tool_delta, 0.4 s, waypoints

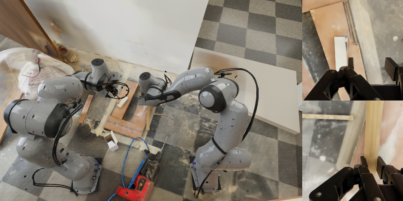R -21 1152 573, 5 100 -3, -100 5 4, 23. L -290 1046 600, 1 100 0, -83 1 55, 59. Camera 1192, 0 89 46, 100 0 0

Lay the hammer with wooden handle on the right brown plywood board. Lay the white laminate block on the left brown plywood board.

R499499500500500500482 L500500500500500500499
